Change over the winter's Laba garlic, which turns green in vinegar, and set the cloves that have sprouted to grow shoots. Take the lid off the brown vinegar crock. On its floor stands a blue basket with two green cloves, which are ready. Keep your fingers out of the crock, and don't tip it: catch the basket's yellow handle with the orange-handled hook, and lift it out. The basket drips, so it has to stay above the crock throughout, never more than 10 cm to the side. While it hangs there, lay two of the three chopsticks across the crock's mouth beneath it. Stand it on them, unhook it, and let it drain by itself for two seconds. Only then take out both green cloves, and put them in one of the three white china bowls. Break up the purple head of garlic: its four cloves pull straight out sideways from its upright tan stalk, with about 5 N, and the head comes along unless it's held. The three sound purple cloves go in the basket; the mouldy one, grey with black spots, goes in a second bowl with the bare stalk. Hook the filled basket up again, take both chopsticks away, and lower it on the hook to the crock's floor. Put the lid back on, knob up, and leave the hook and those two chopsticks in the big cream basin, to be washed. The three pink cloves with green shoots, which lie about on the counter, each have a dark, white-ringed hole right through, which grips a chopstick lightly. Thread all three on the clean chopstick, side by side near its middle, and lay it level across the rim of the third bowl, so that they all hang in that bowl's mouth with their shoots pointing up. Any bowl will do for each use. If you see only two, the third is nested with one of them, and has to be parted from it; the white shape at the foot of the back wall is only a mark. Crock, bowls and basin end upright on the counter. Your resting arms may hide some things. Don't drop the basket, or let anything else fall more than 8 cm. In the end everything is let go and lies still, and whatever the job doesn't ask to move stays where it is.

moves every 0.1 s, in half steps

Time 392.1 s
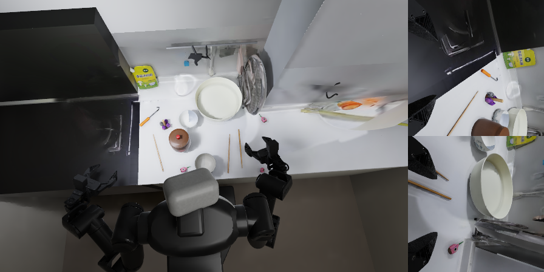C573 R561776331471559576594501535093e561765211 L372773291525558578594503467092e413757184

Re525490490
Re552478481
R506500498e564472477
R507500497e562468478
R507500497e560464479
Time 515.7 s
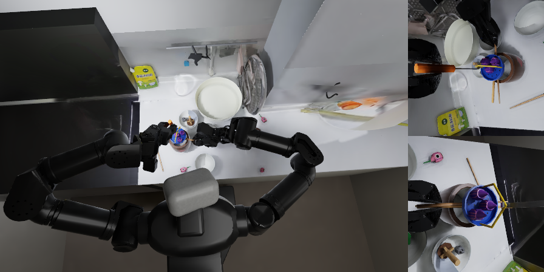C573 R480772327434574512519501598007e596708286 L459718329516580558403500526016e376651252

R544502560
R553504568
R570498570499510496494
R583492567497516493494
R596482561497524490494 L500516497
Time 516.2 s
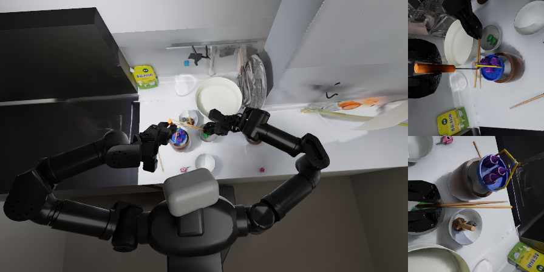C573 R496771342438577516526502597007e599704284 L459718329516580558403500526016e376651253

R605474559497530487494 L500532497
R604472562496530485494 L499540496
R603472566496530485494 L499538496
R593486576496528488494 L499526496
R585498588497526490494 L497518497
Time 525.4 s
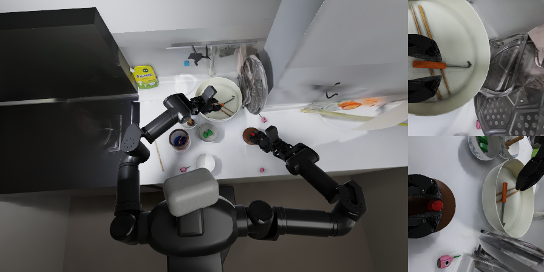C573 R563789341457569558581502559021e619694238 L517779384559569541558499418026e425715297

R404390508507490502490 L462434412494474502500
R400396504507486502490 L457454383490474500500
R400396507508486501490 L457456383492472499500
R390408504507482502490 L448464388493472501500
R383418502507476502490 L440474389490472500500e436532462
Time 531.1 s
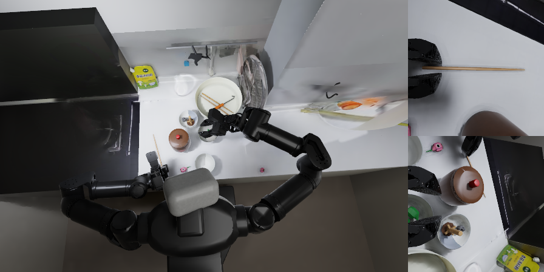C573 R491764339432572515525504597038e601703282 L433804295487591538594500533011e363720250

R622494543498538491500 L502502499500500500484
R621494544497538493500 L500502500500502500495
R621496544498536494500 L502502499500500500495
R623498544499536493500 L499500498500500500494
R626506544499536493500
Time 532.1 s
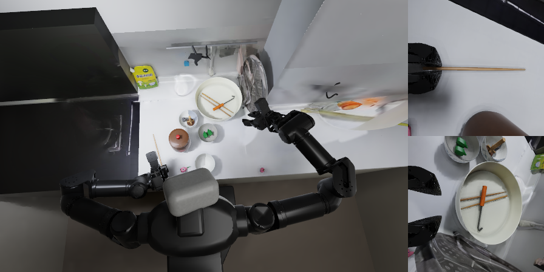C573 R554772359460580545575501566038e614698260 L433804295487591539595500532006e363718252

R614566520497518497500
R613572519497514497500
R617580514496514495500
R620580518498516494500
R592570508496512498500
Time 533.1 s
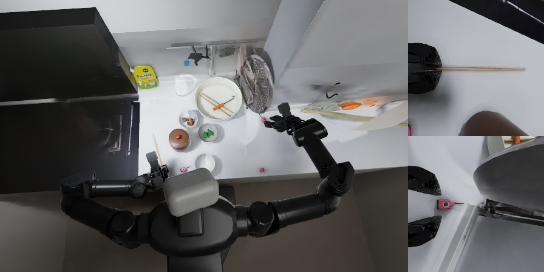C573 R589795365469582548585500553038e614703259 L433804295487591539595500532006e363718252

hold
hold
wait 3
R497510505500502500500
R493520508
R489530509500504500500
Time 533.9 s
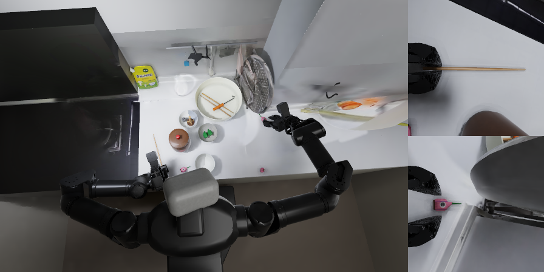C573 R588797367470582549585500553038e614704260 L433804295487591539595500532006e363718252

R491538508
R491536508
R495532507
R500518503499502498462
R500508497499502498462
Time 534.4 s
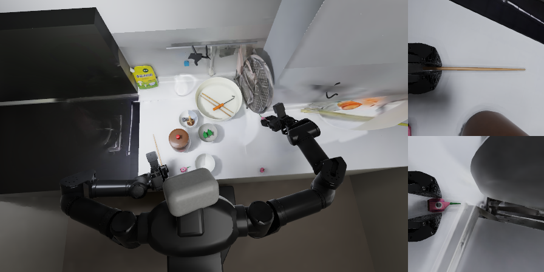C573 R586803369471582550586500551027e612707264 L433804295487591539595500532006e363718252

R500502497500500500473
R500502497500500500476
R499502496498500501475
R499502496497500500475
hold
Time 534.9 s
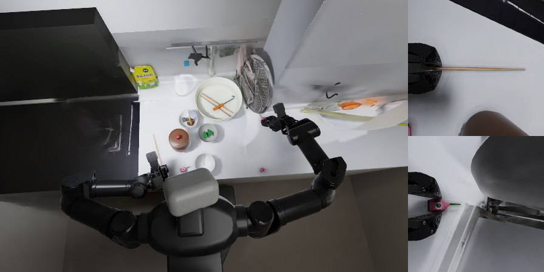C573 R586803369471582549586500551026e612706263 L433804295487591539595500532006e362717251

hold
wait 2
R499478498501498502490 L495472504502512496494
R497456497 L491444508504526489494
R466426484511490514490 L482406519510538484494
R431404469520480528490 L475384526512546483494
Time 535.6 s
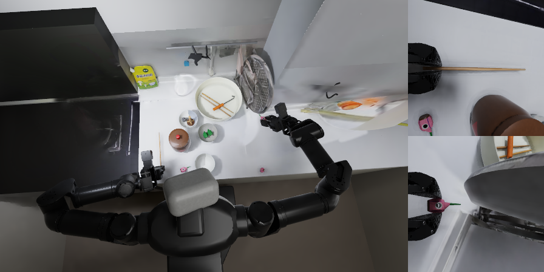C573 R581793366462577551583504556026e614703258 L433793293506592539599490508006e356706237

R423408452519478533490 L471372534515546480494
R420416449519476533490 L469370541516546479494
R419418447519476533490 L480378545516552479494
R421422443519476533490 L494388546518556478494
R421422443519476533490 L518412542516558479494
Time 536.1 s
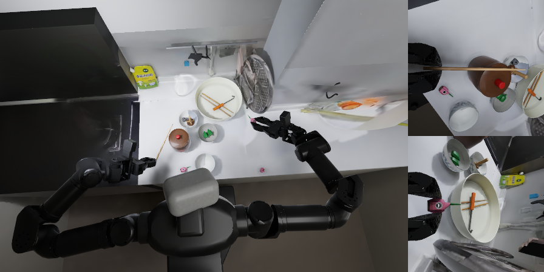C573 R559769353429549551564515575026e618697245 L434765299547582533584469456006e354697219

R421422443519476533490 L540434540515560477494
R419422445519476533490 L572464534512562477494
R419422445518476535490 L589488533511562476494
R419422445518476535490 L605506525508562475494
R419422445519476533490 L609518520507560477494
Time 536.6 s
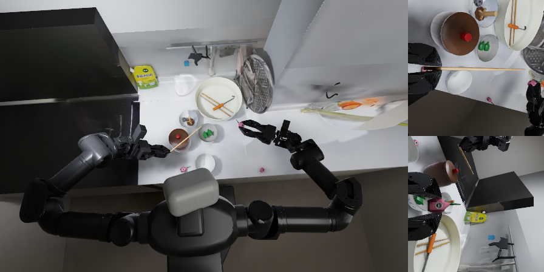C573 R540749340410518540543516589026e619697242 L452758306574566508543462418006e356696239

R415434446517478530490 L594518517506550482494
R412446448514480527490 L573518513504540486494
R427482461508488516490 L539510510502520493494
R444514476502496506490 L511506504e508492516
R471514487 Le501490502
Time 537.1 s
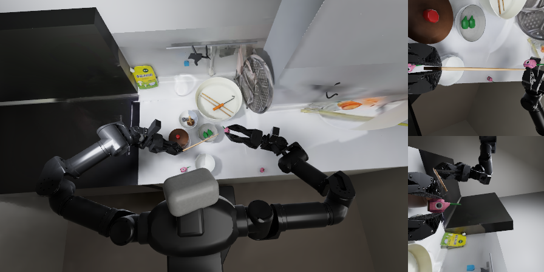C573 R520740330404498529529513595026e618701247 L468761308581558488514461409006e362697258

R489502493 L498500504
L498500504
L498500504
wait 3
R497496500494490502490
R495492497488480504490
R491482502485472507490
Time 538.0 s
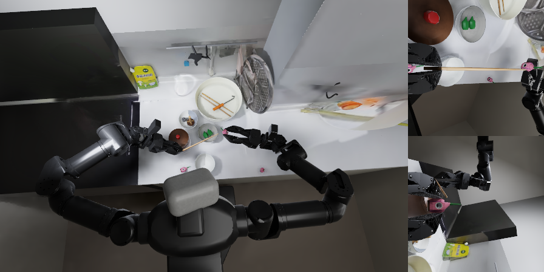C573 R518740327402497518517521596026e617703250 L468761309581558488514462409006e362697258

R488478502482466509490
R490474503483464511490
R490476503480464511490
R485484504485476507490
R481492502494486505490
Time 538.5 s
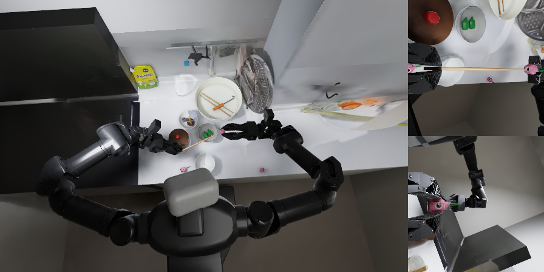C573 R515737326401489492489537592026e613707261 L468761309581558488514462409006e362697258

R492496499497492503490
R497496503
R501496504
R503496503
R503496503
R501496504
hold
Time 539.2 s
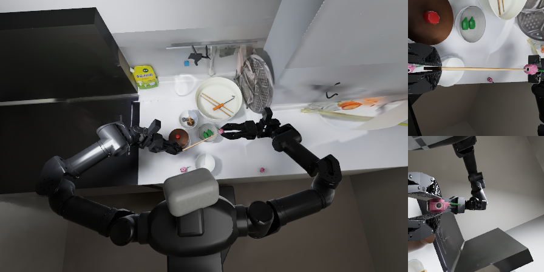C573 R514736326401488489485538591026e612708263 L468761309581558488514462409006e362697258

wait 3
R497502497
R493504495
R491506495
R488506492
R488506492
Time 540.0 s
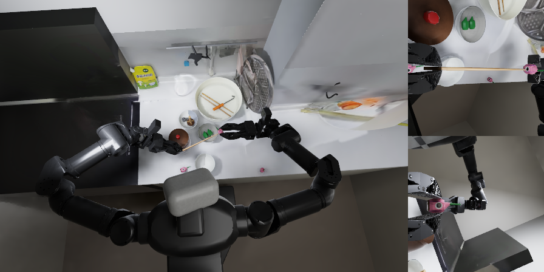C573 R512736326401488489485537592026e612708264 L468761309581558488514462409006e362697258

R488508492
R492508493
R495506494
R495506494
R495506494
R495506494
R495504494
R496502495
R498502494
R498502494
R497502497
R497502497 L503496500
R497502497 L503496500
R499502496
R499502496
R497502497
R497502497
R499502496
R508498501
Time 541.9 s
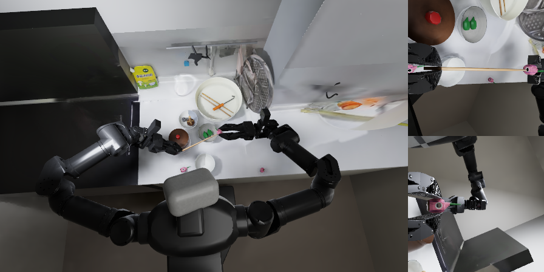C573 R511737325401488489485537592026e611708264 L467761309580559488514462409006e362697258

R519492505
R518496506
R511498507
R505500506 L496506498
R498502504 L496504498
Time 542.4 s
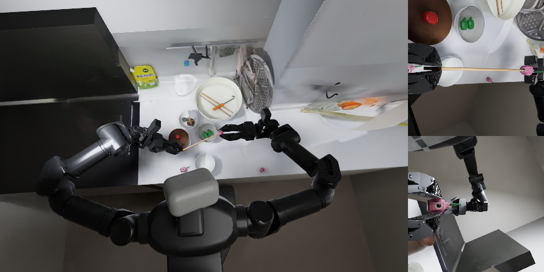C573 R512737325401488488484538591026e612708264 L468760309581558488514462408006e362697258

R495504504 L499504498
R493504501
R497502503
R502498506
R505496506
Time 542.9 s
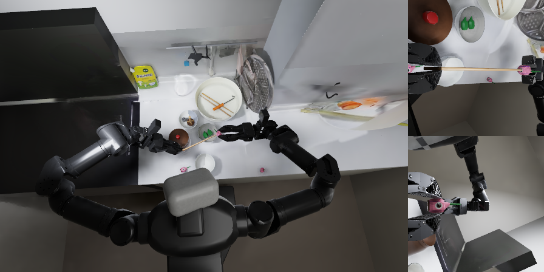C573 R511738324401488488484538591026e611709264 L468760309581558488514462409006e362697258

R505496506
R505498506
R505498506
R505498506
R504498505
R504498505
R503498503
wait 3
R489504496
R478510492
R461520483
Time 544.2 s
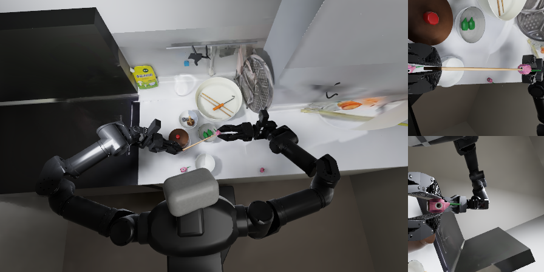C573 R510739325401488490486537592026e611709264 L468761309580558488514462409006e362697258

R447528476
R438534471
R435534468
R434534466
R435536468
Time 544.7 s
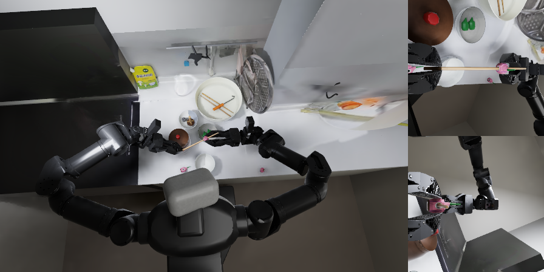C573 R494747319401488490486537592026e607715268 L468761309580558488514462409006e362697258

R434536469
R434536469
R446528472
R460524476
R477514485 L499500498500500500514
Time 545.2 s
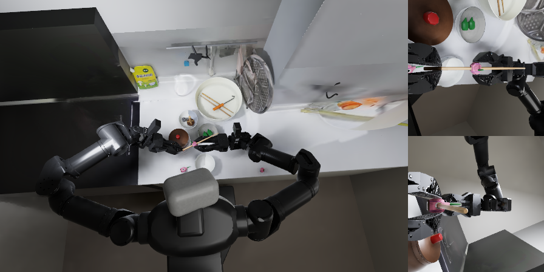C573 R481753314401488489486537592026e603721273 L468761309580558488514462409007e362697258

R490506490 L499500498500500500507
R498502494 L500500500500500500505
R498502494
R499502496
R499502496
R497502497
hold
L504508499
L507516497
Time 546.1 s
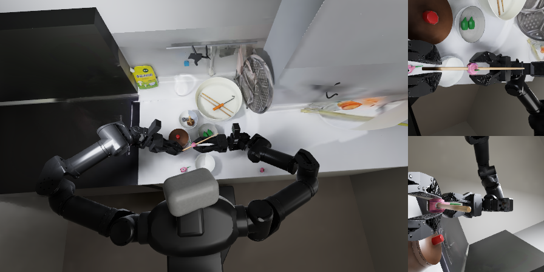C573 R480754314401488489485537592026e602721273 L468761309581558488514462409013e362697258

L506512495500500500487
L502506496500502500487
L502502499500502500492
L502500499499500498494
L502500499500500500494
L502502499500500500494
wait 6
R500500500500500500514
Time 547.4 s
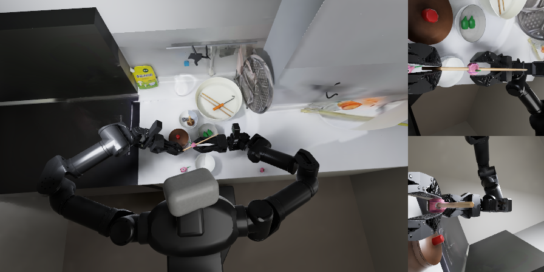C573 R480754313401488489485538591026e602721273 L469762309581558488514462408006e362698258

R500500500500500500513
R500500500500500500511
R500500500500500500505
hold
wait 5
R514512499
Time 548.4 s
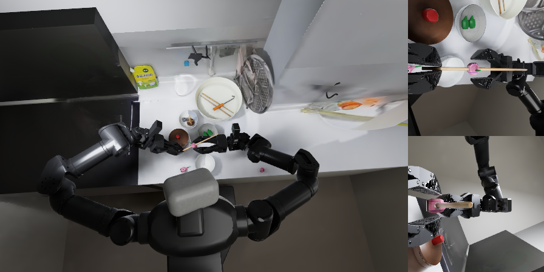C573 R480754313401488488485537591038e603721272 L469763309581558488514462408006e362698258

R529522494
R554538497 L477498498
R573546498 L455498495
R557538469510496481500 L431500497
R535526438519490466500 L418500497
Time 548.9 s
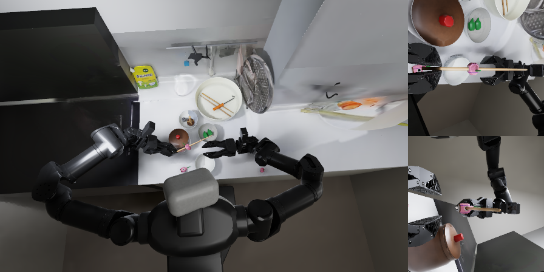C573 R493763307401498485485534593038e606719268 L459762307581558487512462408006e359698252

R493500418528484459500 L426502498
R460494406532480454500 L440500499
R442498416533476455500 L469500500
R441516437536476455500 L488500504
R439546467536478455500
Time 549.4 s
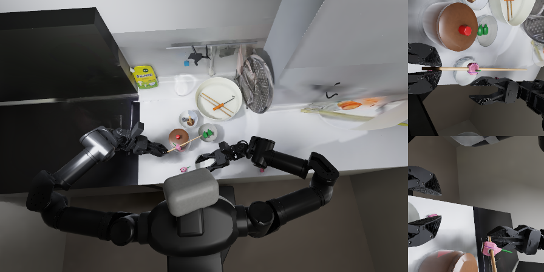C573 R483771288415546475480516597038e608709268 L449762307581558488514462408006e357698245

R436566488535478454500
R438584506532478456500
R437586515530478460500
R453580518522484467500
R462562513518486475500
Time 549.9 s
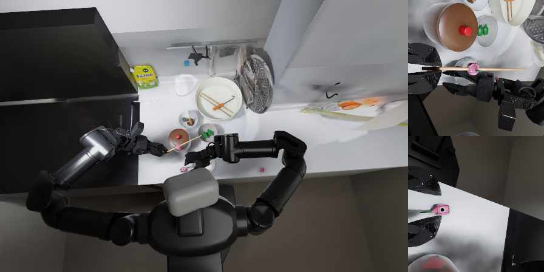C573 R469792290443579478466502594038e586713293 L449762307581558488514462408006e357698245

R483534511511494486500
R494508502
R502502506
hold
R503500503
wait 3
R497512500
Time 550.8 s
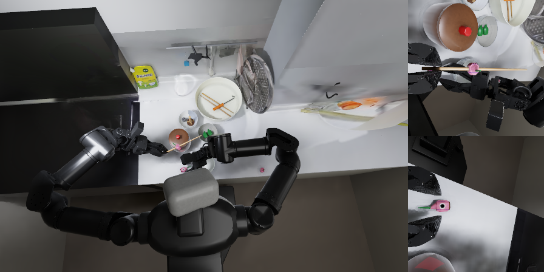C573 R467795291446582480465500593038e580713297 L449762307581558488514462408006e357698245

R493522498
R488530494
R487534493498498501500
R488532492
R491528492
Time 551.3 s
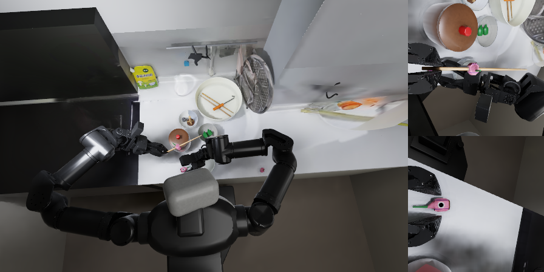C573 R465802290446582480464500593038e577717297 L449762307581558488514462408006e357698245

R492514493500498500462
R496504498500500500462
R497500500500500500473
R499500498500500500476
R499500498500500500476
R499500498498500501476
hold
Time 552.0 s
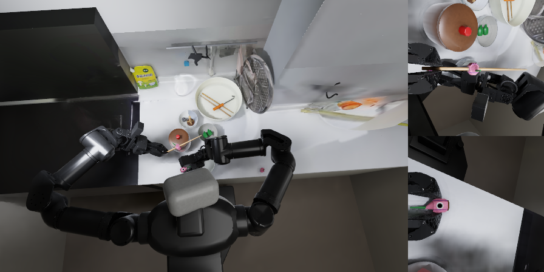C573 R464804289446582479464500593025e576717298 L449762307581558488514462408006e357698244

hold
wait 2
R500478500 L500498516517494505494
R498454501 L498494530534488511494
R481408505497502505490 L500486541553484514494
R468378508492506509490 L499480552564482515494
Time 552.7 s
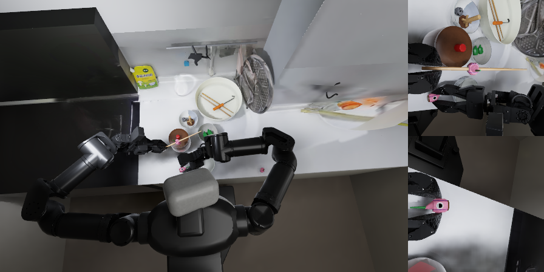C573 R464795288446581477465503594025e577714298 L448762314576564510524486404006e355698238

R462364513493506511490 L501480548567482515494
R462364513493506511490 L501482546567480515494
R462364513492508512490 L504486533564480515494
R462364513490510513490 L505488525562480516494
R478364523482514519490 L507490512562482516494
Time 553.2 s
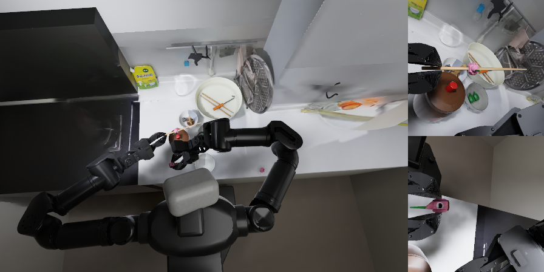C573 R455762290437573473472511595025e576703301 L446756329558551564539552424006e354699225

R491364528473518524490 L510494502562482516494
R526386541461530532490 L510498490561480515494
R549400545453536541490 L512500480559482516494
R577442548447538540490 L514504470558482515494
R587464540445536540490 L515504467559482516494
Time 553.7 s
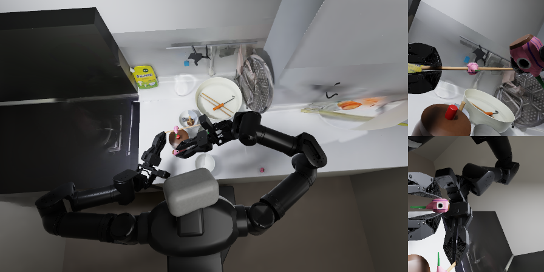C573 R465732300410532472489545589025e598706283 L445749330534500594536592487006e357709237

R597490540443536538490 L517506463558482517494
R602500541445536540490 L517504463561482518494
R605508541443536538490 L516504472551486515494
R605512541443536538490 L513504481540488511494
R605512544443536538490 L505500491522494505494
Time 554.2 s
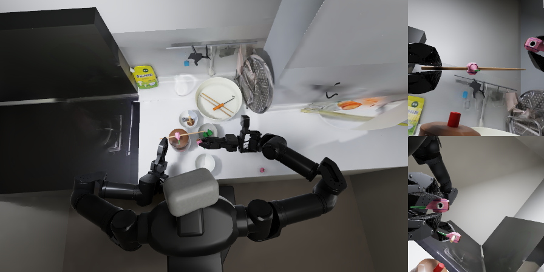C573 R491728311401485499488580559025e614707258 L447748323523460589522591535006e368728255

R605514541442536539490 L503504497e502522480
R594514540443536538490 Le494516471
R583518538443534538490 L494504499
R520518515468518524490
R463522496491504505490
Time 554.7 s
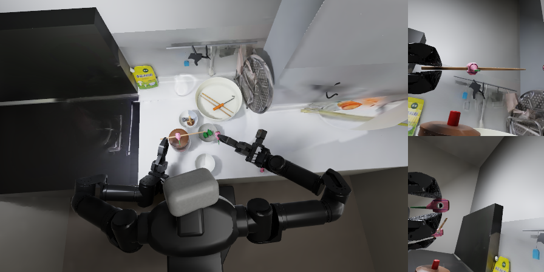C573 R508732320413465534475592529025e617705249 L447748323523459588522591536006e368730252

R462506492 Le499512480
R488500494 Le499512480
L497504500
hold
hold
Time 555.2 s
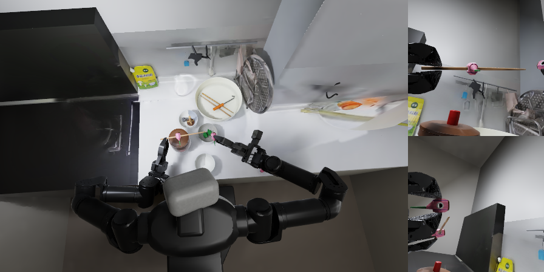C573 R504732320413465534474592529025e616707251 L447748323523459589522591536006e368731250

hold
hold
hold
hold
hold
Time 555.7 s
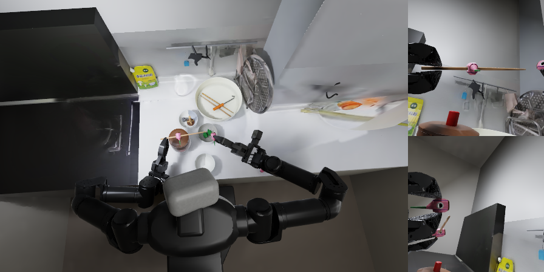C573 R504732320413465534474592529025e616707251 L448748323523459588522591536006e368732250

R498502507501502489490
R494504512504506479490
R495496519508508468490
R492496522510510461490
R492490525511510460490
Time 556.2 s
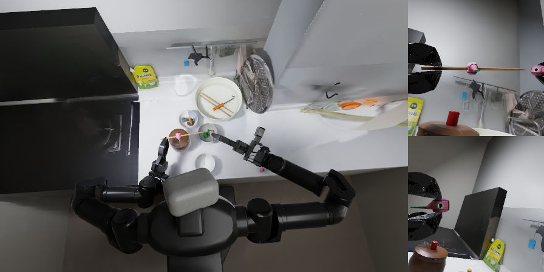C573 R503735323409485539498595532025e618701247 L448748323523459588522591536006e368732250

R489492522510510458490
R487490516509506470490
R482490507507504484490
R488496504502502493490
R493494498
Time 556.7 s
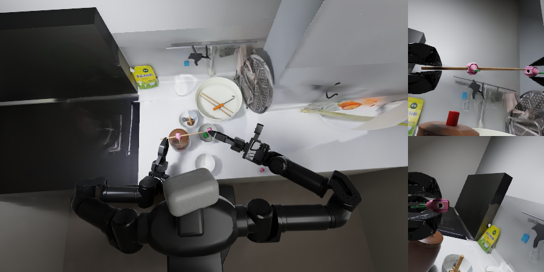C573 R500735326410505544522591536025e618697245 L448748323523459588522591536006e368732250

R498494501
R498496501
R498496501
R498496501
hold
hold
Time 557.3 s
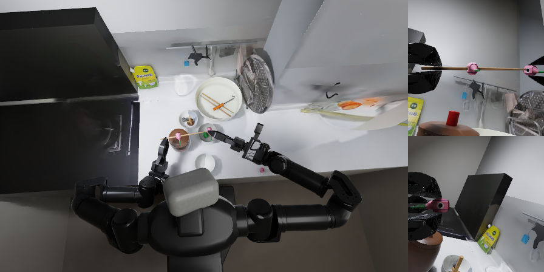C573 R500734327410505544522591536025e618697245 L448748323523459588522591536006e368732250

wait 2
R497500500
R492502499
R487502497
R486504496
R486504496
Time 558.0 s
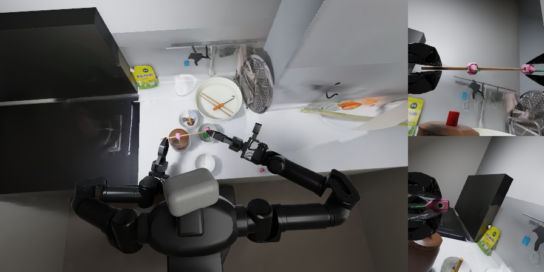C573 R497734327410504544522591536025e618699247 L448748323523459588522591536006e368732250

R486506496
R492506496
R497504497
R500504497
R499504498
R499504498
R502504499
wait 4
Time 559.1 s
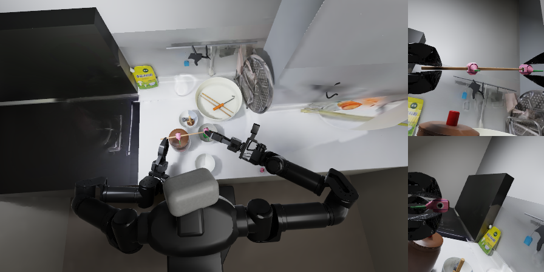C573 R496735326410504544522591536025e618700248 L448748323523459588522591536006e368732250

hold
R486504499
R475508497
R452512492
R438516491
R427518487
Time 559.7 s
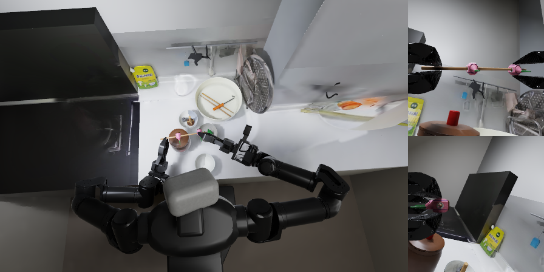C573 R486738326410505544523590536025e615708254 L448748323523459588521591536006e368732250

R425520486
R425520486
R425520486
R438518491
R451514493
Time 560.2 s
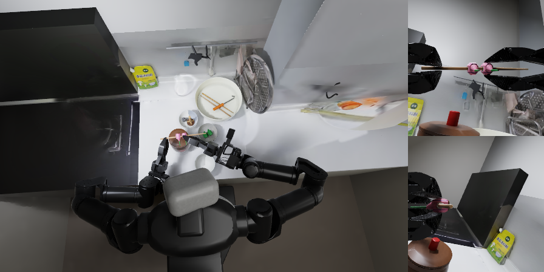C573 R470742323410504544522591536025e607722264 L448748323523459588521591536006e368732250

R475508497500500500514
R492502499500500500514
R500500500500500500511
R500500500500500500505
hold
